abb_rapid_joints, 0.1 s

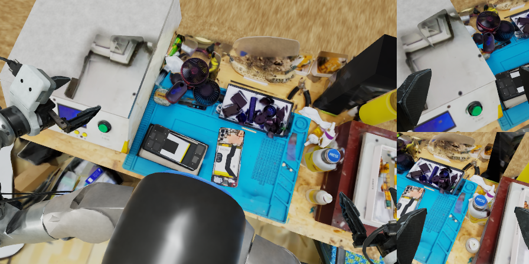R joints 38 -62 -97 -36 66 81 58, 163 -277 258, 74 34 -58, 40 -92 -2, 82. L joints 48 65 104 -35 -70 76 -54, 164 276 243, 74 -33 -59, -40 -92 1, 82. Camera 88 7 702, 18 6 -98, 34 -94 0
T_ROB_R: MoveAbsJ [37.5,-62.0,-97.2,-35.6,65.5,81.4,58.3], vmax, fine, tool0;
T_ROB_R: g_MoveTo 82.2;
T_ROB_L: MoveAbsJ [48.4,65.1,103.6,-34.9,-69.9,75.9,-54.5], vmax, fine, tool0;
T_ROB_L: g_MoveTo 82.2;

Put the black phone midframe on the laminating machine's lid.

T_ROB_R: MoveAbsJ [31.2,-61.0,-81.6,-37.8,65.7,73.2,57.4], vmax, fine, tool0;
T_ROB_L: MoveAbsJ [50.1,64.7,104.6,-31.0,-66.7,75.5,-54.6], vmax, fine, tool0;
